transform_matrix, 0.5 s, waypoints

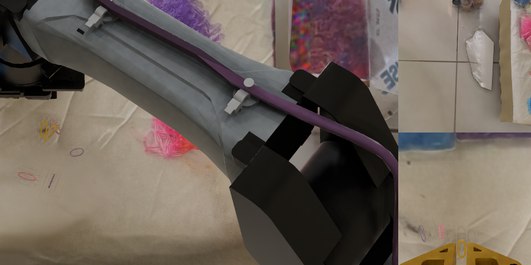R 299 60 32, 3 5 -100, 3 -100 -5, 3. L 270 352 306, 48 1 -88, -1 -100 -2, 93. Camera 54 2 790, 25 -13 -96, -1 -99 13
right matrix: 0.999 0.029 0.035 0.299 0.027 -0.998 0.049 0.060 0.036 -0.048 -0.998 0.032; gripper: 0.003
left matrix: 0.878 -0.012 0.478 0.270 -0.019 -1.000 0.009 0.352 0.478 -0.017 -0.878 0.306; gripper: 0.093

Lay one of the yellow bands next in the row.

right matrix: 0.998 0.041 0.039 0.301 0.039 -0.999 0.037 0.059 0.041 -0.036 -0.999 0.024; gripper: 0.000
left matrix: 0.878 -0.013 0.478 0.270 -0.019 -1.000 0.008 0.351 0.478 -0.017 -0.878 0.306
